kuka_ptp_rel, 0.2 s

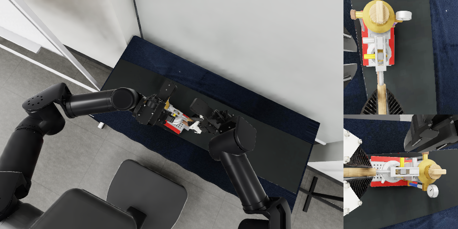R joints -58 -39 64 -98 -9 54 61, 502 -68 215, 6 40 -92, 99 -12 1, 18. L joints -59 33 -71 -95 130 38 69, 465 31 264, 26 -19 -95, -14 -98 16, 20. Camera 273 -83 1174, 22 12 -97, 45 -89 -1

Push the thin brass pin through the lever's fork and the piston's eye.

R: PTP_REL {A1 3.50, A2 -1.65, A3 -2.61, A4 1.31, A5 -1.73, A6 -5.37, A7 -1.52}
R: GRIP(0.0)
L: GRIP(21.0)
